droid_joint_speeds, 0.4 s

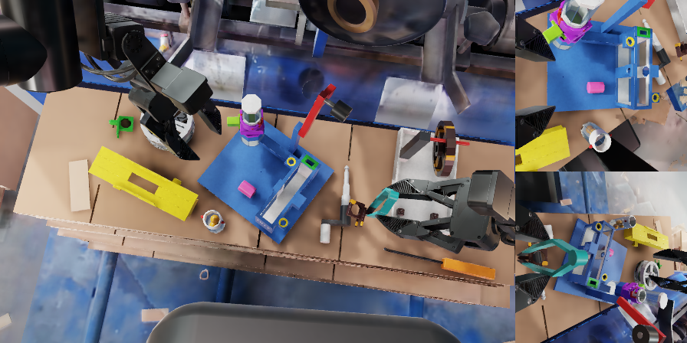R joints 87 -93 -55 -128 -41 8 30, 300 -162 78, 12 71 -69, 99 -15 1, 37. L joints 81 128 54 -99 30 -1 -53, 372 154 38, -23 -41 -88, -88 48 1, 54. Camera 148 24 773, 25 4 -97, 16 -99 0

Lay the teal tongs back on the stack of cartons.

[-0.01, 0.12, 0.00, 0.82, 0.17, -0.91, 0.66, 0.76, 0.00, 0.00, 0.00, 0.00, 0.00, 0.00, 0.00, 0.47]
